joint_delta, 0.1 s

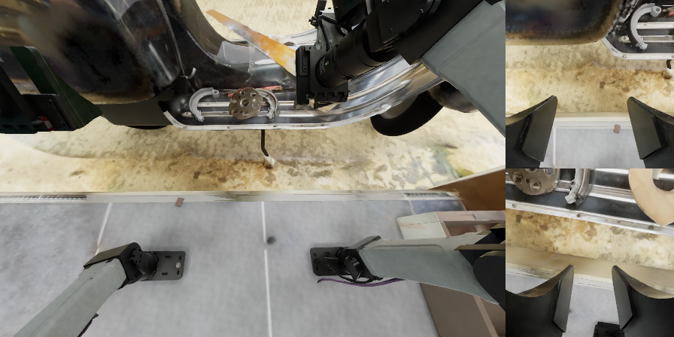R joints 23 92 99 -62 6 15, 350 -142 262, 56 12 -82, 12 -99 -7, 47. L joints 16 58 74 -50 14 9, 278 320 320, 85 -2 -53, -2 -100 0, 87. Camera 53 -4 549, 41 -2 -91, -2 -100 2

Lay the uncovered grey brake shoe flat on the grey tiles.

R535531498566534546499
